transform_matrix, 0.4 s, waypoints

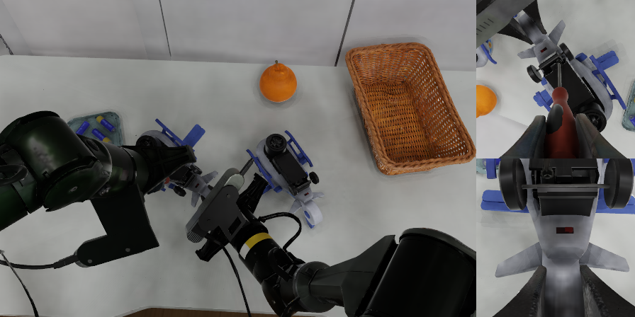R 303 69 101, 71 58 -41, 71 -55 44, 16. L 254 135 256, 42 -14 -90, -27 93 -27, 17. Camera 16 0 761, 48 4 -88, 7 -100 0
right matrix: -0.032 0.706 0.708 0.303 0.601 -0.552 0.578 0.069 0.798 0.444 -0.407 0.101; gripper: 0.016
left matrix: -0.868 -0.270 0.416 0.254 -0.354 0.925 -0.136 0.135 -0.348 -0.266 -0.899 0.256; gripper: 0.017

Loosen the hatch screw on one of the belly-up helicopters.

right matrix: -0.032 0.707 0.707 0.303 0.602 -0.551 0.578 0.069 0.798 0.444 -0.408 0.101; gripper: 0.000
left matrix: -0.868 -0.271 0.415 0.257 -0.356 0.924 -0.140 0.134 -0.346 -0.269 -0.899 0.252; gripper: 0.000
